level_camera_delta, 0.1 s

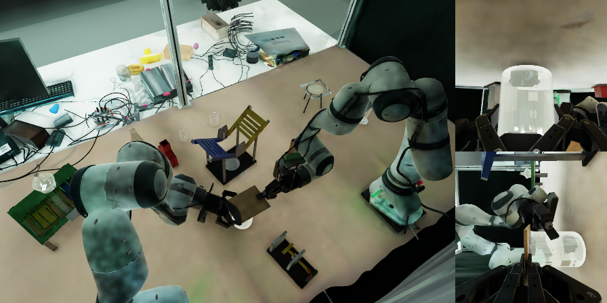R 126 1027 541, -89 0 -46, 0 100 0, 5. L 59 1088 496, 92 34 -17, 18 0 98, 87. Camera 1154, 0 80 60, 100 0 0

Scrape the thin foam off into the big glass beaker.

R501500500500500500495 L500499498499501500459
